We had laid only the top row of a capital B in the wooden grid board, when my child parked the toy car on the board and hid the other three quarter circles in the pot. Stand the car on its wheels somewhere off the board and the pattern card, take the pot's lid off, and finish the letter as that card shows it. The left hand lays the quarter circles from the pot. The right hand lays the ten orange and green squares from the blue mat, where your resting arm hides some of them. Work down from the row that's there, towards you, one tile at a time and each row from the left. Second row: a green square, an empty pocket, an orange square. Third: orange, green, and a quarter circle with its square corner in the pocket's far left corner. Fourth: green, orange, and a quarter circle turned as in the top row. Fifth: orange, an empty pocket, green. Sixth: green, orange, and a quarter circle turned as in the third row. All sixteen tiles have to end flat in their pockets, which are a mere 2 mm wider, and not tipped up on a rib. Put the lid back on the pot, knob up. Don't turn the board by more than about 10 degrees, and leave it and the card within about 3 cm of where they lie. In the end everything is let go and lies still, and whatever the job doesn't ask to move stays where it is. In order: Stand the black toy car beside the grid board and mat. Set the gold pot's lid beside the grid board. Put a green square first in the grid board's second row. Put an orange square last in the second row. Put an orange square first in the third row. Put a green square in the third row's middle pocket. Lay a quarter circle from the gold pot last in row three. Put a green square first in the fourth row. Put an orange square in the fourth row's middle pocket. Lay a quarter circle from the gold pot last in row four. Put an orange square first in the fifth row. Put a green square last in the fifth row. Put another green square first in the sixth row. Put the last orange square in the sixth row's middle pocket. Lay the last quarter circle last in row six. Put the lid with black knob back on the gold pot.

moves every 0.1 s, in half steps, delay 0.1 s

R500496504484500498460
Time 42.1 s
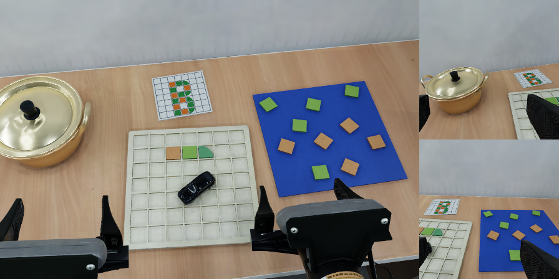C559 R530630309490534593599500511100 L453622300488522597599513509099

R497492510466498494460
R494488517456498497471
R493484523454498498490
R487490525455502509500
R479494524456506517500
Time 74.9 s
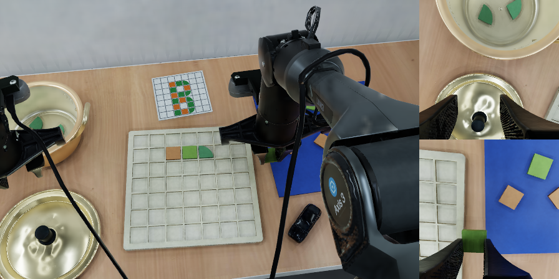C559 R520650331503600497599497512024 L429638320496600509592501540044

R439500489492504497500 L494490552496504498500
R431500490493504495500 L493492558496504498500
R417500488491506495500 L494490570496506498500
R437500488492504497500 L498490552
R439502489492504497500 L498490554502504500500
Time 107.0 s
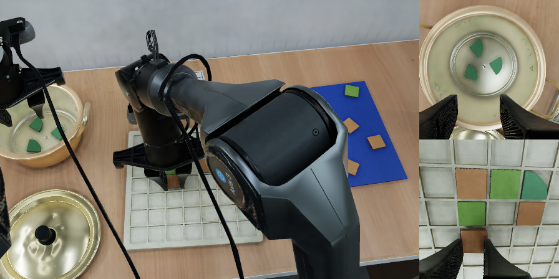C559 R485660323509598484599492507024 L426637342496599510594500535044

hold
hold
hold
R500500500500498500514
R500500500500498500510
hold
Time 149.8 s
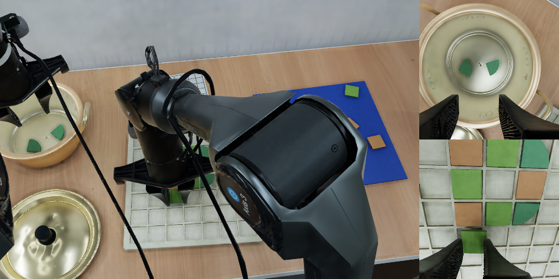C559 R486660317509598485599492506024 L428636343497600509583497556042

R492506497
R494504497
R495502495
R495502495
R495502495
R495502495
R495502495
R497502496
R498502496
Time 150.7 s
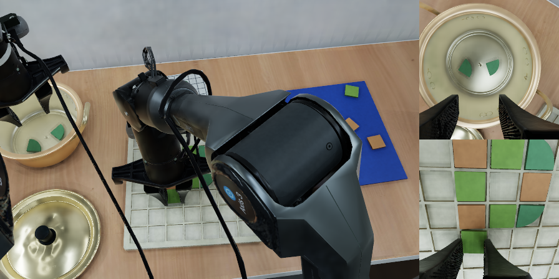C559 R485660317509598485600492506024 L428636343497600509583497556042

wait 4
R498494500500498502500
R496488502502498504500
R504474500
R516460500500498500500
R529466497
R535478494
R535490496498498498500
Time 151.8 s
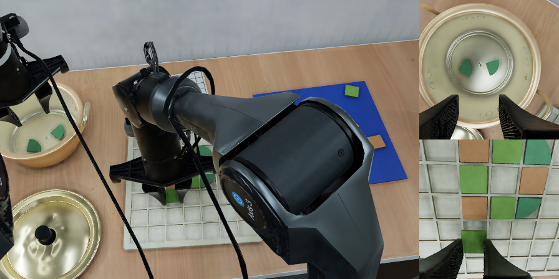C559 R485657316507599484600494507024 L428636343497600509583497556042

R523498495
R510502497
R502504498
R500506498
R498508500
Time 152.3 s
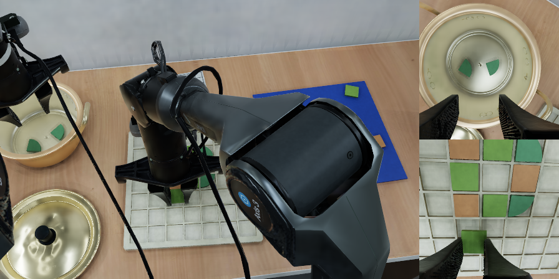C559 R487657315508598483600493507024 L428636343497600509583497556042

R496508503
R498504504
R500500504
R501496506
R501496506
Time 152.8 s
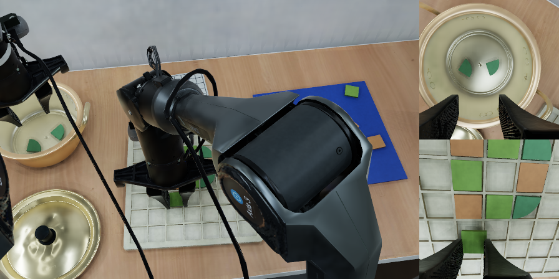C559 R486659315509598483599493508024 L428636343497600509583497556042

R501496506
R501496506
R501496506
R502496504
R502496502
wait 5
R500500502
R498502504
R498504504
R496508503
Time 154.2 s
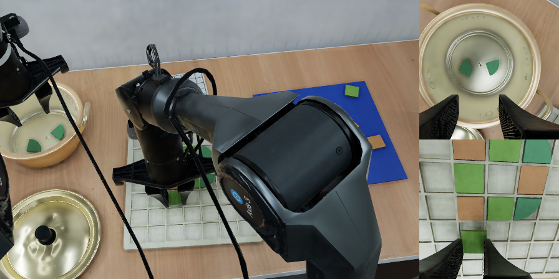C559 R486659316508598484599493507024 L428636343497600509583497556042

R496510503
R496510503
R498510504
R498510504
R498508504
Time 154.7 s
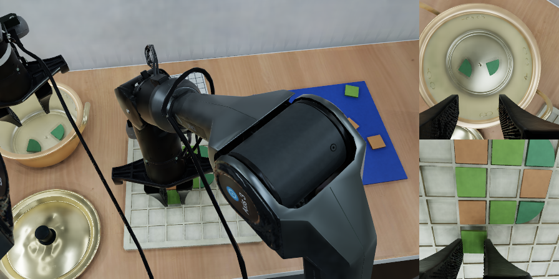C559 R485660316508598483599493507024 L428636343497600509583497556042

R498506502
R498504502
R500504502
R500504502
R500504500
R500504500
R500504500
R500504500
R500504500
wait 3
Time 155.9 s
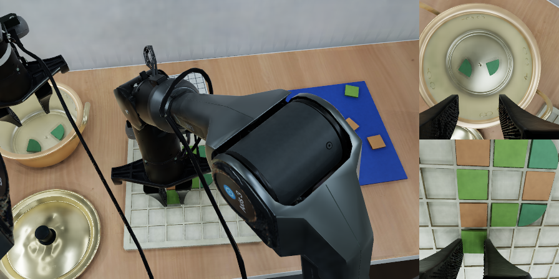C559 R485660316508598483599493507024 L428636343497600509583497556042

hold
hold
R500500500500500500514
R500500500500500500509
hold
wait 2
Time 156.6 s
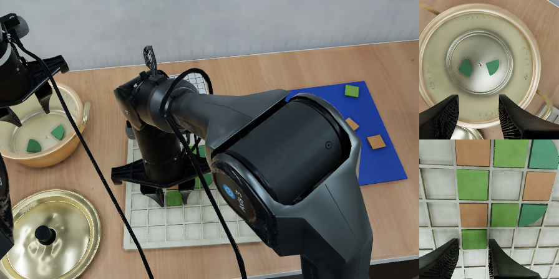C559 R485660316508598483599493507033 L428636343497600509583497556042

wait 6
R498490504504500502500
R495480505505500505500
R497464506506500503500
R498450504
R530456504504504500512
R564470504504510498512
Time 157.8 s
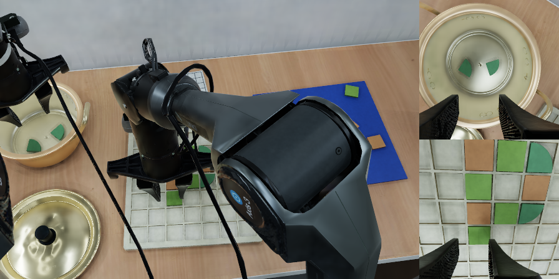C559 R484655317506599486600495506038 L428636343497600509583497556042

R588482507504514498506
R574492503502510496500
R572496505504510498500
R578498507504512498500
R592498509504514498500
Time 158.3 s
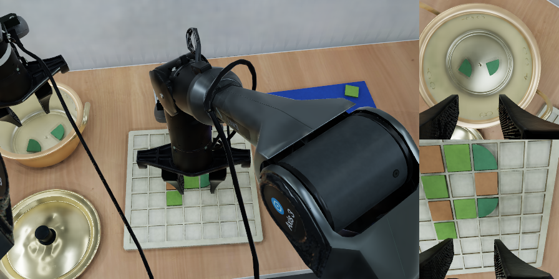C559 R496653319505599488600495497044 L428636343497600509583497556042

R572498507504510498500
R570498504504508498500
R578500505504510498500
R590500507506514499500
R570500504504510498500
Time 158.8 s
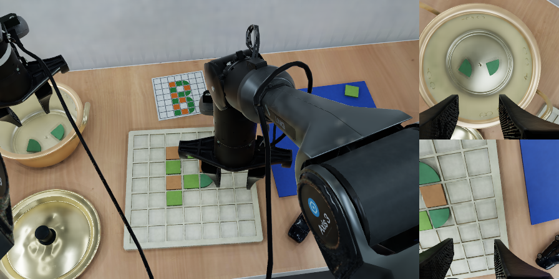C559 R511652321504599490599495486044 L428636343497600509583497556042

R570500504504508498500
R578500503504510500500
R590500505504512500500
R568500500504508498500
R568500502504508498500
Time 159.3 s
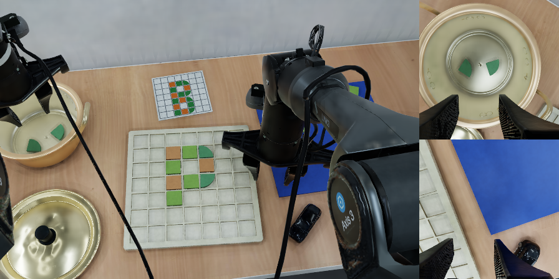C559 R526652323502600492597496476044 L428636343497600509583497556042

R576500503504512498500
R588502505504514500500
R566502500502508500500
R566508502502508498500
R570514504504510500500
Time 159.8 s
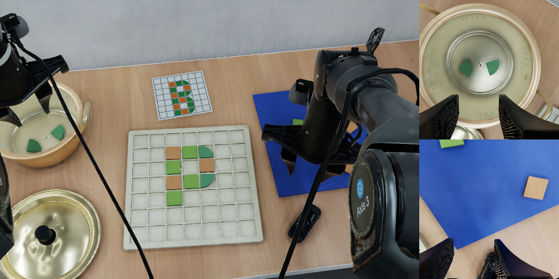C559 R541653325501600495594498467044 L428636343497600509583497556042

R575516509504512500500
R564514508502510500500
R549516510502510500500
R539518511504512500500
R533518512504512500500
